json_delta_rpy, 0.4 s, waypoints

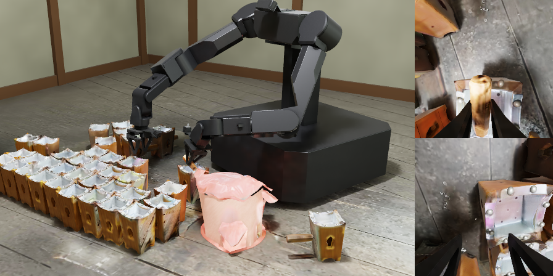R 547 -240 171, 13 4 -99, 93 33 13, 56. L 426 -41 160, 19 -39 -90, -98 -7 -17, 22. Camera 1383 1485 916, -53 -78 -34, -83 56 0

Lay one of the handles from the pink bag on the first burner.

{"right": {"position": {"x": 5.4, "y": 4.7, "z": 0.2}, "rotation": {"roll": 0.0, "pitch": -0.2, "yaw": 0.5}}, "left": {"position": {"x": -2.8, "y": -0.7, "z": -10.7}, "rotation": {"roll": 0.2, "pitch": 0.4, "yaw": 0.3}, "grip": 0.00}}
